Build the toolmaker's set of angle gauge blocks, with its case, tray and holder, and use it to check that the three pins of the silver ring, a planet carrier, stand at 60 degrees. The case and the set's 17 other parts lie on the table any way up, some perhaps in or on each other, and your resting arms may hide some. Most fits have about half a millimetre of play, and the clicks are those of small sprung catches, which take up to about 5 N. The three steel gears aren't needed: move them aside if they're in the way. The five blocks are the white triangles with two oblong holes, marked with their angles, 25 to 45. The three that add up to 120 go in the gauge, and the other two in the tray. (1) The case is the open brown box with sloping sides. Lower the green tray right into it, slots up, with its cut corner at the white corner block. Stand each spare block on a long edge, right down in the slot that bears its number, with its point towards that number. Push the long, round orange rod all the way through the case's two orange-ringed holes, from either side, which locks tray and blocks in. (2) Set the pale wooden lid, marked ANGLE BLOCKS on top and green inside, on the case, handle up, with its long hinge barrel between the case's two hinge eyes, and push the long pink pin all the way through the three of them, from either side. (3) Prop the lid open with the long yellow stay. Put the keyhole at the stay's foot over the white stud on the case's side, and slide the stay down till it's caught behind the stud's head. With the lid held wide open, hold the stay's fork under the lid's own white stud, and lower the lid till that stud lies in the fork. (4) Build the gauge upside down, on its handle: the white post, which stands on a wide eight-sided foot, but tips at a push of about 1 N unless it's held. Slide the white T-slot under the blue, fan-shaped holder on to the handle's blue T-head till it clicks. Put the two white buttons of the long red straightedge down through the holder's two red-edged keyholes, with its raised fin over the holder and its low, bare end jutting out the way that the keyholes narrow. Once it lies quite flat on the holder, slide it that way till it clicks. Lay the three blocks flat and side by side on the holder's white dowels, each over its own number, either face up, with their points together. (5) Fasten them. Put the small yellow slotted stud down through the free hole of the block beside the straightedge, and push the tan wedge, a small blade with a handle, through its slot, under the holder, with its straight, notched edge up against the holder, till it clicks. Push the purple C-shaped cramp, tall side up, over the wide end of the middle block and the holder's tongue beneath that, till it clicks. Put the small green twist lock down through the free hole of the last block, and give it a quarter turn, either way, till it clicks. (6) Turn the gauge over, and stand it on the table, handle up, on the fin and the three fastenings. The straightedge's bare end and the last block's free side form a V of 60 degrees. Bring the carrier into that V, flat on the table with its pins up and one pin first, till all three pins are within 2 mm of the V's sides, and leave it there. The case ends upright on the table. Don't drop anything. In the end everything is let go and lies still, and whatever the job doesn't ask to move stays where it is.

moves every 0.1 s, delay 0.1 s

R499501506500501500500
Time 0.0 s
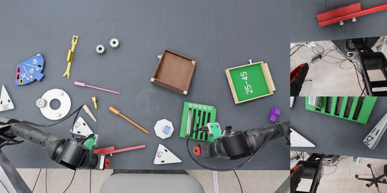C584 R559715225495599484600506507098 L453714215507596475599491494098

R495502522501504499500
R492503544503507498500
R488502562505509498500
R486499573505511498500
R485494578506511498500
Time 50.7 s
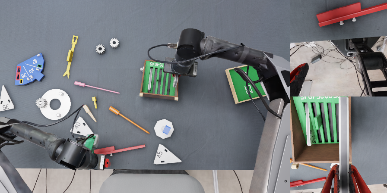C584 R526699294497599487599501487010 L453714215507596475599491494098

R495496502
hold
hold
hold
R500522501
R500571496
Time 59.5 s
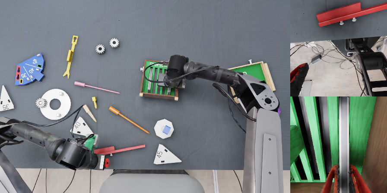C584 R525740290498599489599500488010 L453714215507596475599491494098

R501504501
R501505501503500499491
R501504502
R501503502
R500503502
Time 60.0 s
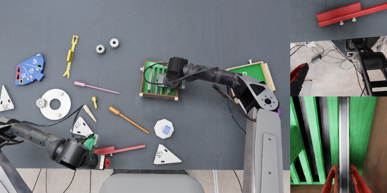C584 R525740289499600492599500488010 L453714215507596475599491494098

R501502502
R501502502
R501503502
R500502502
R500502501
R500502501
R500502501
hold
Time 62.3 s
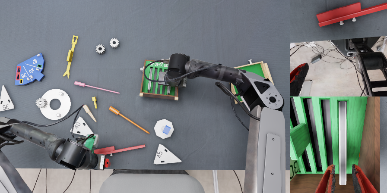C584 R526733291499600492599500488019 L453714215507596475599491494098

R500483501
R500482501
R500481501
R500481501
R500482502
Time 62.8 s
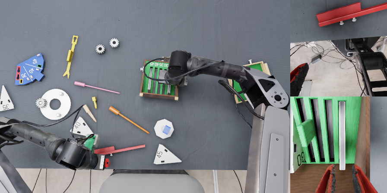C584 R526726291499600492599500488019 L453714215507596475599491494098

R500484502
R500490501
R500495500
R500498499
hold
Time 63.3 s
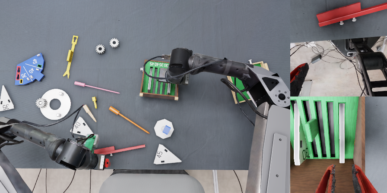C584 R526722291499600492599501488019 L453714215507596475599491494098

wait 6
R494501503
R479504510
R460507516
R445509514499498501500
R442508508498497501500
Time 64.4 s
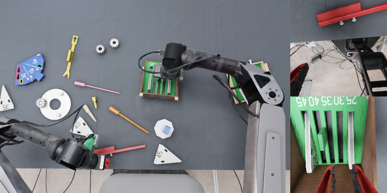C584 R517723298499600492599500485019 L453714215507596475599491494098

R455506502499497501500
R474504497
R489502497
R498502500
R499502500
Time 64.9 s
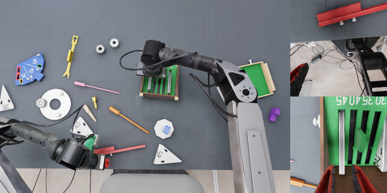C584 R505724298499600491599500488019 L453714215507596475599491494098

R499502500
R499502500
R499502500
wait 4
R500506500
R500512500
R500516498
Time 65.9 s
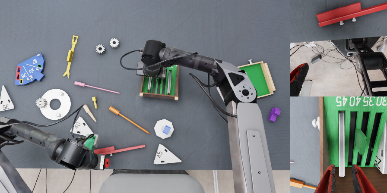C584 R506726298498600491599500488019 L453714215507596475599491494098

R499517497
R498516497
R498515497
R498514497
R498513497
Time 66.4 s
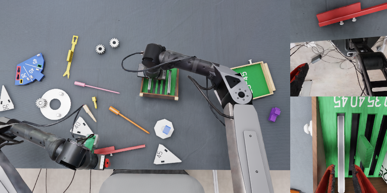C584 R506734298499600491599500488019 L453714215507596475599491494098

R498513497
R498510497
R499507498
R499505499
R499504499
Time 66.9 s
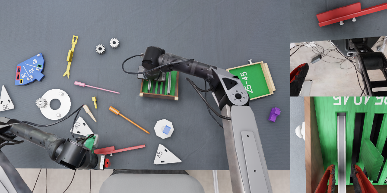C584 R506738297499600491599500488019 L453714215507596475599491494098

R499503499500500499481
R498501499500500499481
R499500500500500500492
R499500500500500500491
R500500499500500500491
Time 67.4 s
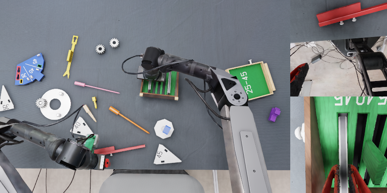C584 R505739297499600491599500488010 L453714215507596475599491494098

R500497500
R501493500
R501488501
R501484500
R500481501
R500480502
R501481502
R502481502
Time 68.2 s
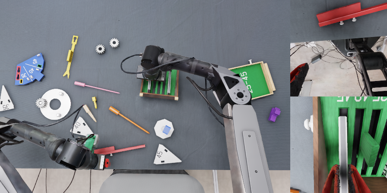C584 R505732296498600491599501488010 L453714215507596475599491494098

R502487502
R502493503
R501496501
R501497501
R501497501
R501497501
R501498501
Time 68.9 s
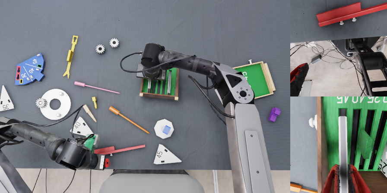C584 R505729297498600491599501488010 L453714215507596475599491494098

hold
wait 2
R512481514
R532443537499499500491
R539427548500499501491
R527449538503502501491
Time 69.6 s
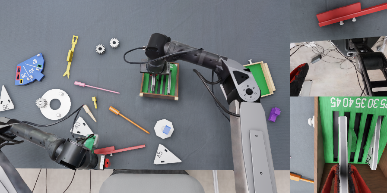C584 R513714305498599487600501491010 L453714215507596475599491494098

R509480516503502500491
hold
R498502498
R498502498
R498502498
R498502499
hold
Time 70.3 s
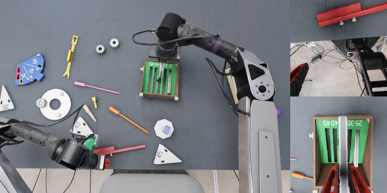C584 R516708309497599490599501489010 L453714215507596475599491494098

hold
hold
R505515494
R512546476501501499491
R518571458500502499491
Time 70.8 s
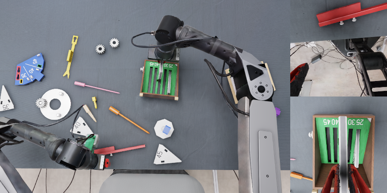C584 R516714306499600493599500489010 L453714215507596475599491494098

R519565458
R514536475497502500491
R507512493
R503501502
hold
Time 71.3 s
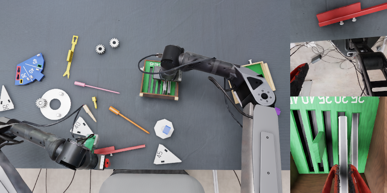C584 R521731295500599490599499488010 L453714215507596475599491494098

hold
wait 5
R499502500
R499504501
R498506500
R498507500499499500491
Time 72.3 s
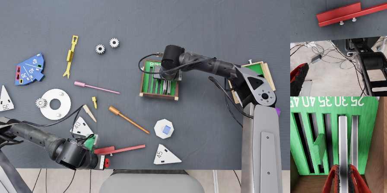C584 R521731296499600491599500488010 L453714215507596475599491494098

R500507499
R499506499
R499506499
R499506499
R498505499
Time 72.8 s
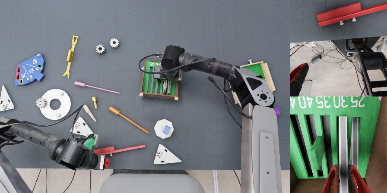C584 R521733296499600490599500487010 L453714215507596475599491494098

R498505499
R498504499
R499504500
R499504501
R499504501501500500491
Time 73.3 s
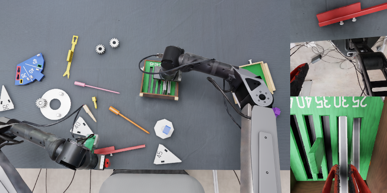C584 R521735296499600490599500488010 L453714215507596475599491494098

R500504500
R500504500
R500504500502500500491
R500504500
R500505500502500500491
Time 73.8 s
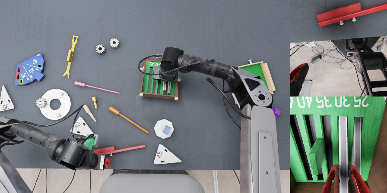C584 R521735296499600492599500488010 L453714215507596475599491494098

R500505501
R500505501502500500491
R500505499503500500491
R500506499504500500491
R500506500
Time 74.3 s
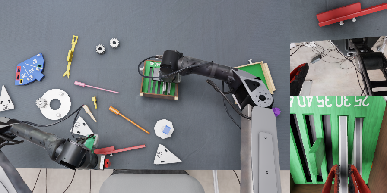C584 R521736295500600496599500488010 L453714215507596475599491494098

R500505500
R499504500
R499504500
R499504500
R499503500
hold
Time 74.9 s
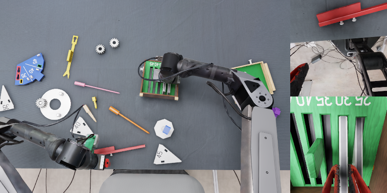C584 R521738295500600497599500488010 L453714215507596475599491494098

hold
hold
R500499500500500500515
R501500500500500500515
R501500500500500500512
hold
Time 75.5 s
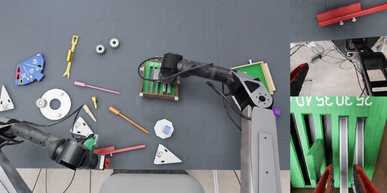C584 R521738295499600497599500488023 L453714215507596475599491494098

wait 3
R501495500
R501490500
R501487502
R501487502
R501486501
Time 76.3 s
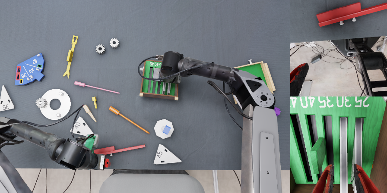C584 R521734296499600497599501488023 L453714215507596475599491494098

R501484501
R501482502
R501484502
R501490501
R501496501
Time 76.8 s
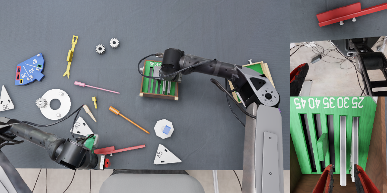C584 R521728296499600497599501488023 L453714215507596475599491494098

hold
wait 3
L500501501500502500500
L500501502499503499500
L500502503498505499500
L500503504498506499500
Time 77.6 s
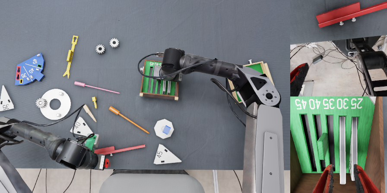C584 R521728296499600497599501488023 L453714216506596474599491489098

L501503505497507499500
L501504505496508498500
L502504506496509497500
L502505506495510496500
L502505507495511496500
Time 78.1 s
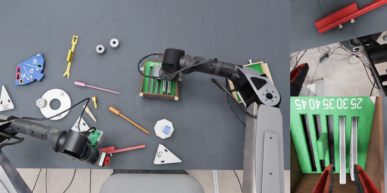C584 R521728296499600497599501488023 L453716219506594467595485474098

L502505507495512496500
L503505508495513494500
L503506509494512493500
L502506509494512493500
L502506509495512492500
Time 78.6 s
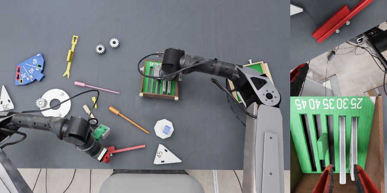C584 R521728296499600497599501488023 L453718223506590458584472454098

L503506510495512491500
L503506510494512491500
L503506511494512490500
L504506511495512489500
L503506511496511488500
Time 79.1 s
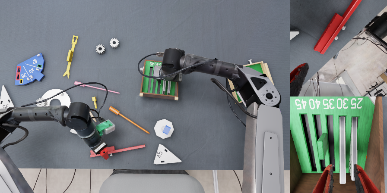C584 R521728296499600497599501488023 L454721228511585448564454439098

L503506511496511488500
L503506512496510488500
L503505512497510487500
L503505511498509487500
L503505511498508488500
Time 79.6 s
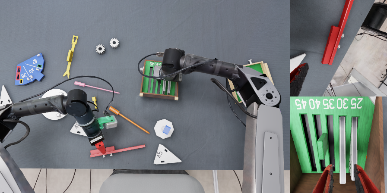C584 R521728296499600497599501488023 L455723234518579441538439431098

L502505511498507488500
L503505511499507488500
L502505510500506489500
L502504510500505489500
L502504509500505490500
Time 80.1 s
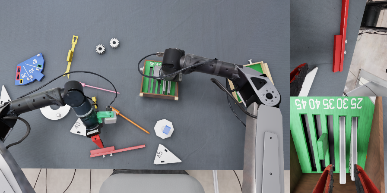C584 R521728296499600497599501488023 L456725239525574438517433428098

L502504509500504491500
L502503507500504492500
L502503506500503493500
L502502505500502495500
L502502503500501496500
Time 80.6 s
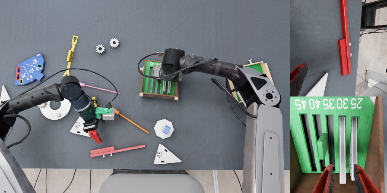C584 R521728296499600497599501488023 L456726243531570436502432426098

L502501502
hold
hold
hold
hold
hold
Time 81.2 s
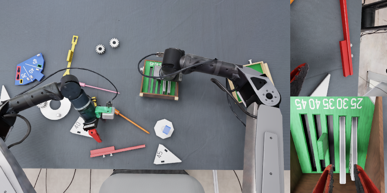C584 R521728296499600497599501488023 L456727244533569436500432426098

L501501500500501499500
L501501501501501497500
L501502504501502495500
L501503506501503493500
L502504509502503491500
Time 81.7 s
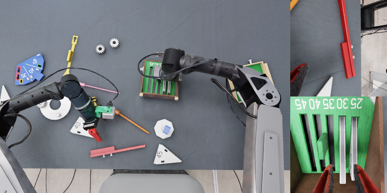C584 R521728296499600497599501488023 L457727245535568436492434426098

L504505510503504488500
L503506512503504487500
L503506513504504486500
L504507515505504485500
L503507516506503485500
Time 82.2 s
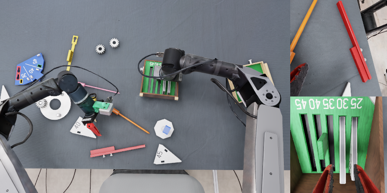C584 R521728296499600497599501488023 L458730252546562437469444423098

L503508517508503485500
L502509517509503485500
L501509517509503485500
L500509517509502486500
L500508517509502487500
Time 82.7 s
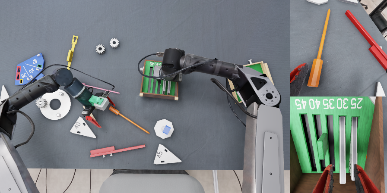C584 R521728296499600497599501488023 L459734261560557443452469418098

L499508517510502488500
L499508516510501489500
L499507514509501491500
L498506512508500493500
L499505510506500494500
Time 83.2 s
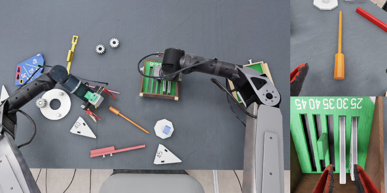C584 R521728296499600497599501488023 L459737268569554451445494416098

L498504507504500495500
L499503503503500497500
hold
hold
hold
